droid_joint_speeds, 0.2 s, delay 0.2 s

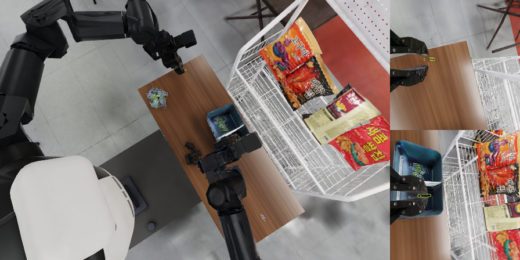R joints -63 -39 81 -111 -120 6 -76, 508 -67 156, 57 3 -82, -11 -99 -11, 8. L joints -64 56 -72 -81 86 61 9, 511 346 54, 28 -11 -95, -35 -94 0, 21. Camera 303 -63 1002, 10 15 -98, 83 -56 0

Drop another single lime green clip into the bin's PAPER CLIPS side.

[-0.16, 0.64, 0.10, 1.00, 0.21, 1.09, 0.63, 1.00, 0.12, -0.02, 0.19, 0.00, -0.09, 0.08, 0.00, 0.77]
